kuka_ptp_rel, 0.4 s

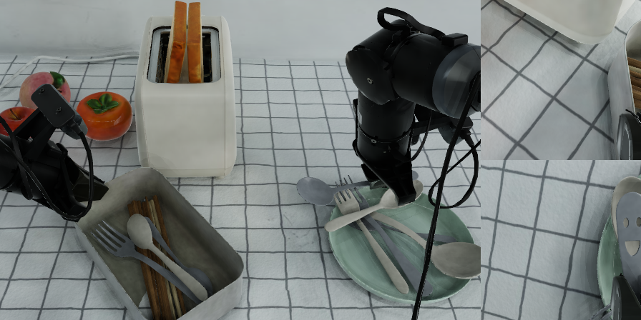R joints 23 127 -105 -19 63 111, 470 -163 64, 25 -19 -95, -95 -22 -21, 10. L joints 4 115 -69 -65 39 104, 452 199 56, 41 -53 -74, -79 -62 1, 2. Camera 12 30 520, 73 -2 -68, -1 -100 2

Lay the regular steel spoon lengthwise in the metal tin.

R: PTP_REL {A1 -0.24, A2 -9.58, A3 12.97, A4 -0.38, A5 -10.25, A6 -24.73}
R: GRIP(0.0)
L: GRIP(0.0)
